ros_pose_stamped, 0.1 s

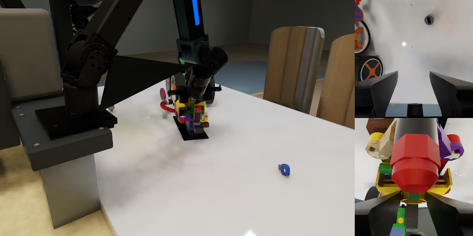R 402 -100 101, 32 63 -71, -90 44 -2, 33. L 249 279 224, 42 0 -91, -76 55 -35, 49. Camera -146 -737 383, 56 74 -37, 79 -61 0
right_pose: {position: {x: 0.4016, y: -0.0999, z: 0.1010}, orientation: {x: -0.492, y: 0.783, z: 0.194, w: 0.327}}
right_gripper: {position: 0.0330}
left_pose: {position: {x: 0.2487, y: 0.2791, z: 0.2238}, orientation: {x: -0.465, y: 0.859, z: -0.103, w: 0.190}}
left_gripper: {position: 0.0492}

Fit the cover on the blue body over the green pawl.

right_pose: {position: {x: 0.3978, y: -0.1049, z: 0.1007}, orientation: {x: -0.491, y: 0.785, z: 0.194, w: 0.325}}
right_gripper: {position: 0.0213}
left_pose: {position: {x: 0.2489, y: 0.2791, z: 0.2241}, orientation: {x: -0.464, y: 0.859, z: -0.103, w: 0.190}}
